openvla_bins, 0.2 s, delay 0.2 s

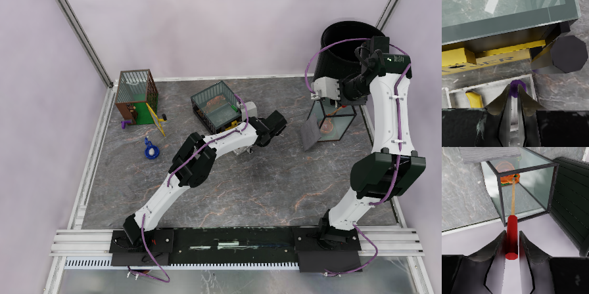R 391 -144 842, -14 14 98, -2 -99 13, 14. L 103 -57 1086, -25 -32 91, 92 -37 13, 5. Camera 949, -4 -50 -86

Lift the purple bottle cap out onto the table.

126 126 110 141 129 127 0 128 128 128 128 128 128 115
